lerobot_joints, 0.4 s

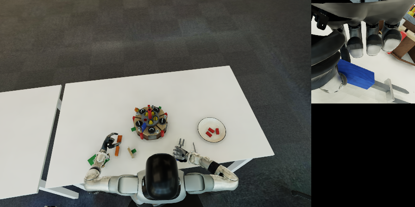R joints -4 -72 43 -28 -76 -16 0, 203 -116 31, 30 -10 -95, -33 -94 0, 17, tips -11 -82 133, -12 -111 133, 2 -82 86, 16 -84 82, 28 -86 76. L joints -9 73 -61 24 -62 -42 0, 297 250 96, 39 -92 -8, 92 39 -4, 51, tips 13 65 139, 10 130 135, 17 82 84, 30 83 78, 44 87 71. Camera -136 10 1121, 56 0 -83, -2 -100 -2
{"right_j1.pos": -3.7, "right_j2.pos": -72.0, "right_j3.pos": 42.5, "right_j4.pos": -28.4, "right_j5.pos": -75.5, "right_j6.pos": -15.6, "right_j7.pos": 0.1, "right_grip.pos": 22, "right_thumb_x.pos": -10.8, "right_thumb_y.pos": -81.6, "right_thumb_z.pos": 133.5, "right_index_x.pos": -12.3, "right_index_y.pos": -111.4, "right_index_z.pos": 132.7, "right_middle_x.pos": 1.6, "right_middle_y.pos": -82.4, "right_middle_z.pos": 85.8, "right_ring_x.pos": 15.6, "right_ring_y.pos": -84.0, "right_ring_z.pos": 81.7, "right_little_x.pos": 28.3, "right_little_y.pos": -86.4, "right_little_z.pos": 75.8, "left_j1.pos": -9.3, "left_j2.pos": 72.6, "left_j3.pos": -61.1, "left_j4.pos": 23.7, "left_j5.pos": -62.0, "left_j6.pos": -42.3, "left_j7.pos": 0.1, "left_grip.pos": 67, "left_thumb_x.pos": 12.7, "left_thumb_y.pos": 65.1, "left_thumb_z.pos": 138.5, "left_index_x.pos": 10.1, "left_index_y.pos": 130.2, "left_index_z.pos": 135.4, "left_middle_x.pos": 17.0, "left_middle_y.pos": 81.7, "left_middle_z.pos": 84.4, "left_ring_x.pos": 30.2, "left_ring_y.pos": 83.3, "left_ring_z.pos": 78.3, "left_little_x.pos": 43.8, "left_little_y.pos": 86.8, "left_little_z.pos": 71.1}

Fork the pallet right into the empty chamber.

{"right_j1.pos": -1.9, "right_j2.pos": -70.3, "right_j3.pos": 42.9, "right_j4.pos": -24.1, "right_j5.pos": -78.4, "right_j6.pos": -13.1, "right_j7.pos": -2.2, "right_grip.pos": 0, "right_thumb_x.pos": -10.7, "right_thumb_y.pos": -81.4, "right_thumb_z.pos": 133.5, "right_index_x.pos": -12.2, "right_index_y.pos": -111.1, "right_index_z.pos": 132.6, "right_middle_x.pos": 1.6, "right_middle_y.pos": -82.4, "right_middle_z.pos": 85.9, "right_ring_x.pos": 15.6, "right_ring_y.pos": -84.0, "right_ring_z.pos": 81.6, "right_little_x.pos": 28.3, "right_little_y.pos": -86.4, "right_little_z.pos": 75.8, "left_j1.pos": -9.3, "left_j2.pos": 72.6, "left_j3.pos": -61.1, "left_j4.pos": 23.7, "left_j5.pos": -62.0, "left_j6.pos": -42.3, "left_j7.pos": 0.1, "left_grip.pos": 70, "left_thumb_x.pos": 12.7, "left_thumb_y.pos": 65.1, "left_thumb_z.pos": 138.5, "left_index_x.pos": 10.1, "left_index_y.pos": 130.2, "left_index_z.pos": 135.4, "left_middle_x.pos": 17.0, "left_middle_y.pos": 81.7, "left_middle_z.pos": 84.4, "left_ring_x.pos": 30.1, "left_ring_y.pos": 83.3, "left_ring_z.pos": 78.2, "left_little_x.pos": 43.8, "left_little_y.pos": 86.8, "left_little_z.pos": 71.1}
